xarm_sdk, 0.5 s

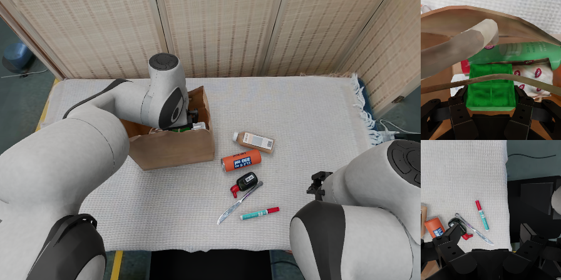R 329 -265 317, -1 0 -100, -100 4 1, 85. L 632 103 154, 1 0 -100, -20 98 0, 59. Camera 224 -29 908, 43 3 -90, 5 -100 -1
right.set_servo_cartesian([329.4, -265.3, 317.2, 179.7, -0.2, -92.6])
right.set_gripper_position(849)
left.set_servo_cartesian([631.9, 102.8, 154.4, -179.9, 0.4, -168.7])
left.set_gripper_position(588)

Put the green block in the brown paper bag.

left.set_servo_cartesian([631.7, 102.7, 155.3, -179.9, 0.3, -168.7])
left.set_gripper_position(188)
